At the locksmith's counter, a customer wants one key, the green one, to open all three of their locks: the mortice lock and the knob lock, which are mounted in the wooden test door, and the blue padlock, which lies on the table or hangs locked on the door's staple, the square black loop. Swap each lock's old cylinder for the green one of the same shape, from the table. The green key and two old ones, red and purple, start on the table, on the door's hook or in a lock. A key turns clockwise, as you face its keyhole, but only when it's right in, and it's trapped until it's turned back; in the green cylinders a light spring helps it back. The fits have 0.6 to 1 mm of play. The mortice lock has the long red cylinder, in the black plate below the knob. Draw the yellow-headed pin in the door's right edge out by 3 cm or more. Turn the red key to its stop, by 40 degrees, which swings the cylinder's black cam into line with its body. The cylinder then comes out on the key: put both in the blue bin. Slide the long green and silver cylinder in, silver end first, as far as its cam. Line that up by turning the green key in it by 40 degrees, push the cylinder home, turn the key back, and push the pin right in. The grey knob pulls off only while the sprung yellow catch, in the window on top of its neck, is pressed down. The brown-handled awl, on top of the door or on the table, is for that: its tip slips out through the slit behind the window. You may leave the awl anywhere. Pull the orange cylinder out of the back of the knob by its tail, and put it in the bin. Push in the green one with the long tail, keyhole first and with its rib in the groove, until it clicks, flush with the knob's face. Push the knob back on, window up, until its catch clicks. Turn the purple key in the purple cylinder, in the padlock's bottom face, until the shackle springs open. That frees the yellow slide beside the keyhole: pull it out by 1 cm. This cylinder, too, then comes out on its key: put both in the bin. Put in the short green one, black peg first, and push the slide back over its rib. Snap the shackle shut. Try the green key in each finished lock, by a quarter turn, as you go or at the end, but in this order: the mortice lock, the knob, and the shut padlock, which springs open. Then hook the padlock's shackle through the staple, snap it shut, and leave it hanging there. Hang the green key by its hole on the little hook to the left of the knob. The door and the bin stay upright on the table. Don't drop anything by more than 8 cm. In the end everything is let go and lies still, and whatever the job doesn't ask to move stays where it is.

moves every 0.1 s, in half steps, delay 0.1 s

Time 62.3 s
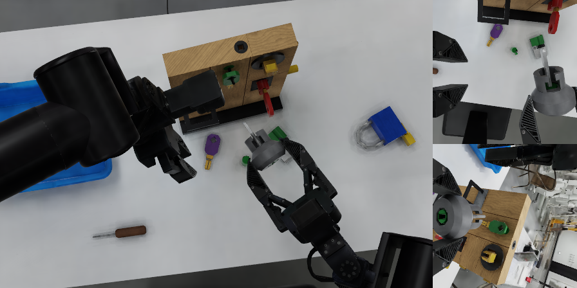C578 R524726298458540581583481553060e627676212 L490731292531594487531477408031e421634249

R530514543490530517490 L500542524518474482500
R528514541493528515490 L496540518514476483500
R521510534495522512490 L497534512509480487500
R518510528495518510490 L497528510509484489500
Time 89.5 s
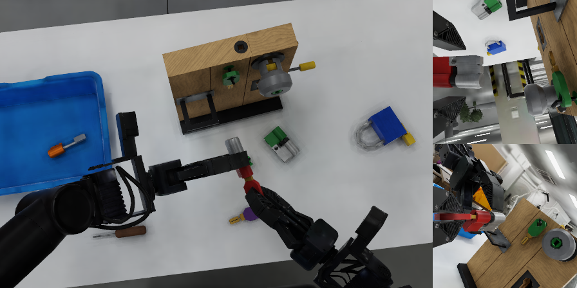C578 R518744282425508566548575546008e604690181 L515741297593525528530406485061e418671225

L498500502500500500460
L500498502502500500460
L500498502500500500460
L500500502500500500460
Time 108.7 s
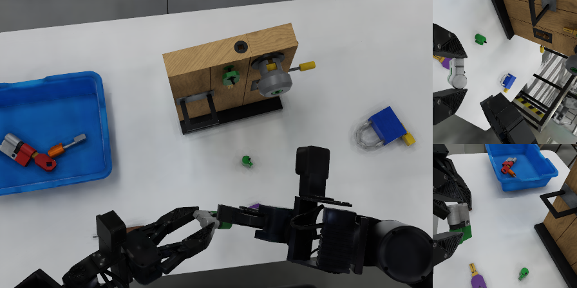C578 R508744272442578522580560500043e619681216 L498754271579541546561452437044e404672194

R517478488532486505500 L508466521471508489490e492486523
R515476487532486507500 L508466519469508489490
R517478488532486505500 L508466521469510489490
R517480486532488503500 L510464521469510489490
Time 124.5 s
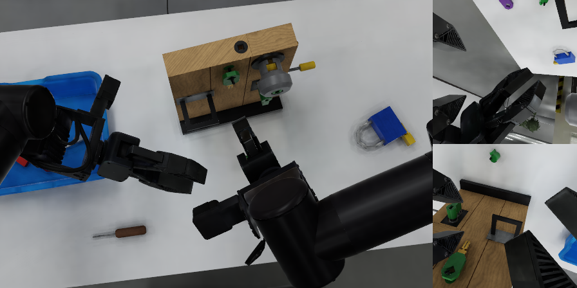C578 R515736309485575564453437562040e585643271 L496727283591535476538408512061e426652247

R494474526507470472500
R498476526507472472500
R497476528505472472500
R499476528505470472500
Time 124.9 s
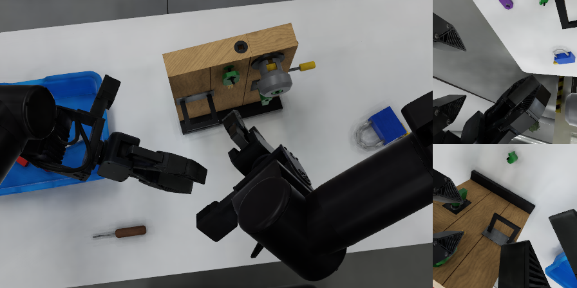C578 R514733311486577562430448549040e576626274 L496727283591535476538408512061e426652247

R499476530507470472500
R499478528504472474500
R498478526504472474500e481452492
R501476528504472474500e491462493
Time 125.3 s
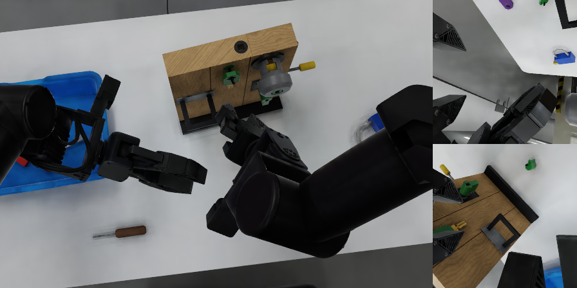C578 R512729315487579560413462531040e567612273 L496727283591535476538408512061e426652247

R504482522502472476500
R500480524504472476500
R500478526504472474500e493470491
R498478526502472474500e505478494
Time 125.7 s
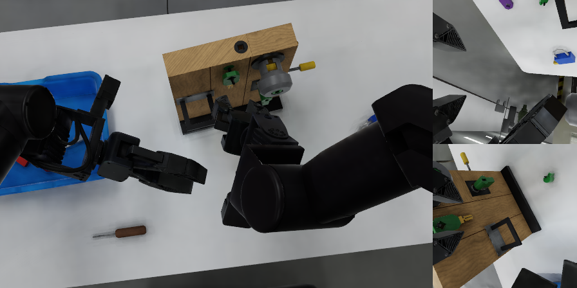C578 R511726319488580558403478510040e564604271 L496727283591535476538408512061e426652247

R502482524502474478500
R498480526502472478500
R498480524502472476500
R500484520503484486500e508494499
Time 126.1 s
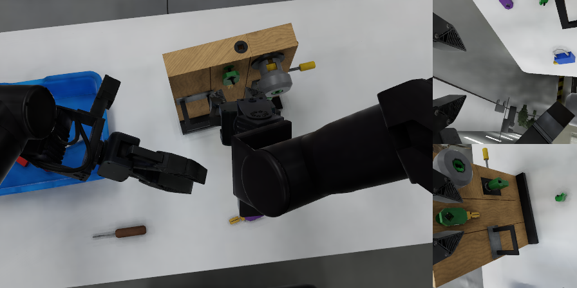C578 R510723322490582556401495489040e563600270 L496727283591535476538408512061e426652247

R503492510e512502503
hold
hold
hold
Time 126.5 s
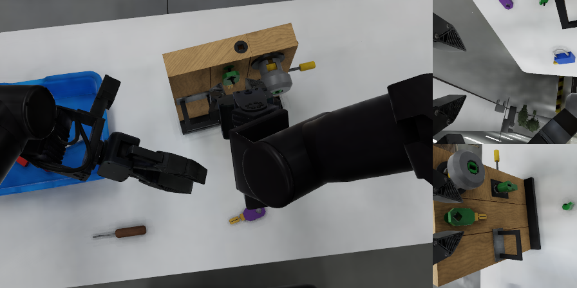C578 R510722324490582557401499485040e564600270 L496727283591535476538408512061e426652247

hold
R497524514500500498500
R495546528500500496500
R498548526e509560517
R500538518e521554516
R499520506
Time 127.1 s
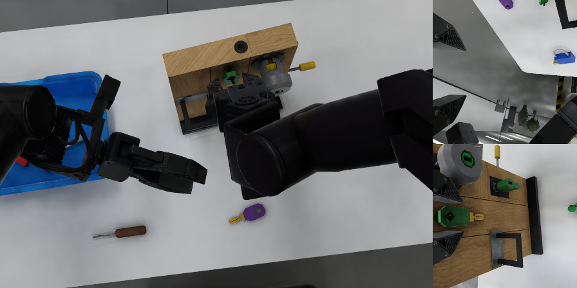C578 R510728329492582557401502484040e563607272 L496727283591535476538408512061e426652247

R498508500
R498502500500500500460
R500500500500500500460
R500500498500500500470
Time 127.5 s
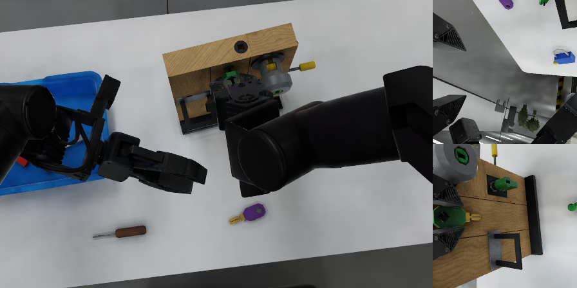C578 R510730330492582557401501485031e565610273 L496727283591535476538408512061e426652247

R500500500500500500471
R500500500500500500471
R500500500500500500471
R503494492 L505520507516500505500
R503488484 L511538513529502511500
R507484468e540502504 L513542509531502513500
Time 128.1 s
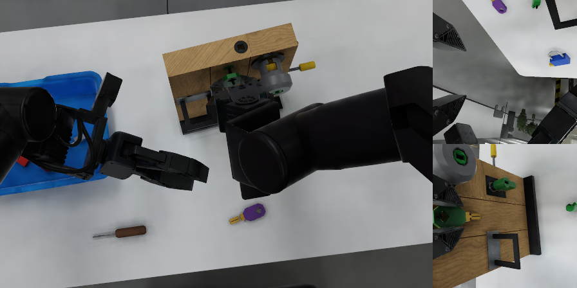C578 R510730328492582556401501485030e566610273 L497729285589540479541409504061e424652245

R510484457502498500490e552508507 L513544507531502513500
R512496451504490498490 L514542505531504513500
R514498457511478495490 L514546505531504515500
R519498470515472493490e534504501 L518544506531506515500
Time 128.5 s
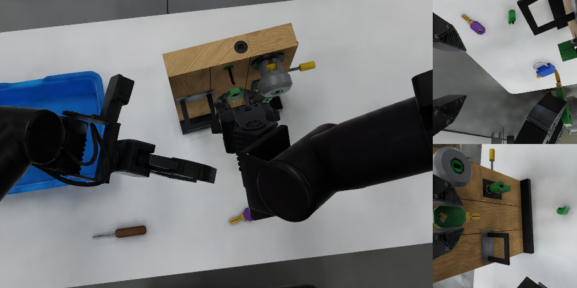C578 R511727320489580559402503478030e572609273 L499739288584553489551416481061e418654241

R520498474515468491490e542510502 L516544505531508517500
R524506474513472491490 L518544506529508517500
R522508474515470489490 L518544506529508517500
R522508482519470490490e522514502 L516548503526510518500
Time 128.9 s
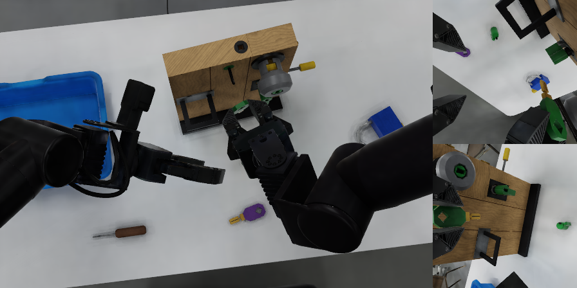C578 R514727315479573565410512457030e578610273 L502748292576565499560430460061e417655238

R523512486519472490490e530524503 L516546501526510520500
R527524486517474489490 L520546504526512520500
R523524486519472488490 L522546502524514520500
R523526490521474488490e522538502 L522546504522514522500
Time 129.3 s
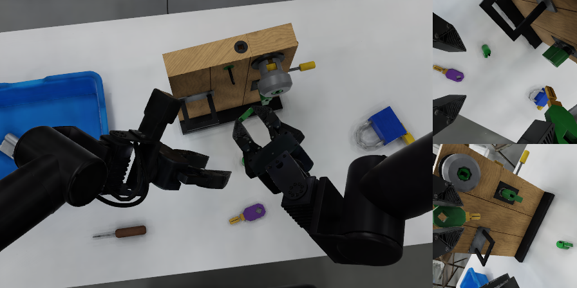C578 R517728312469565569423526441030e581613274 L504757294565576508565450443061e419658238

R523528494521474488490e534546501 L522546504522514524500
R524534498521476490490 L522546506522514524500
R520532498523474490490 L524544504522516522500
R522534496523476488490e522546498 L516528499513510513500e522520502
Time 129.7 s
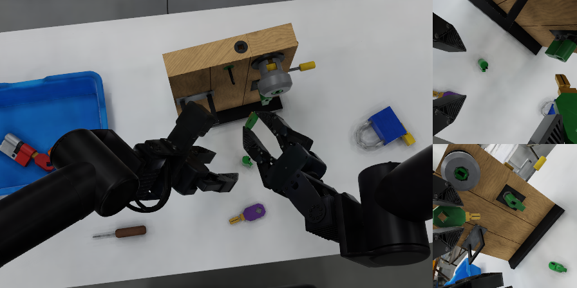C578 R520732311458555572439542433030e584621274 L507766297551584517566474430061e424660241

R522534496523478486490e533550495 L509510495e507514495
R522532500525480488490 L502502496
R516530497525478490490
R520534496525478488490e519550490 L498504498
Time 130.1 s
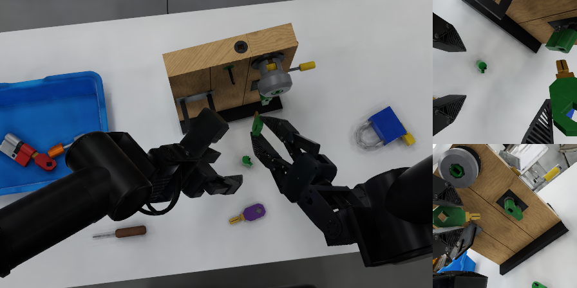C578 R523737311449544574455560433030e587630273 L509768297549585518565478427061e426662241

R520532496527480486490e529552487
R524530500529484489490
R516530495529482489490
R519534494529482487490e516554483
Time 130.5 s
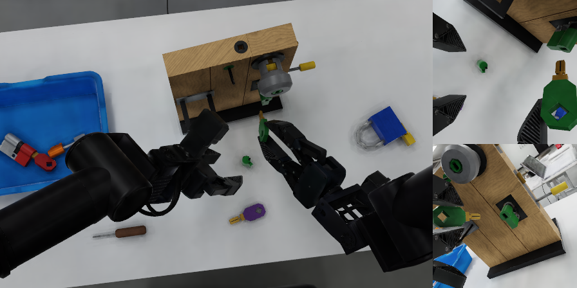C578 R526742311441533574471576442030e590640271 L509769296549585518565478427061e426663241

R517534493529484489490e524558478
R524532500531488491490
R518530496531486489490
R517532493531486487490
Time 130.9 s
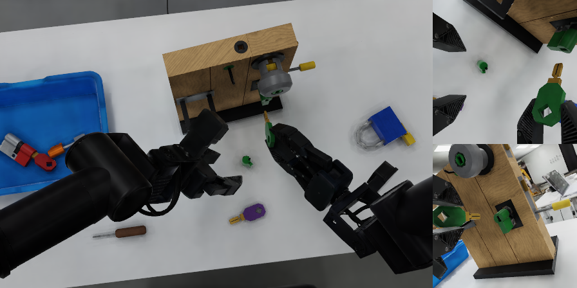C578 R529747310434521573483590459030e591651267 L509769296549585518565479427061e426663241

R515532491531488489490e511560469
R515532491533488489490e516564461
R522532498533492491490
R516530501531490491490
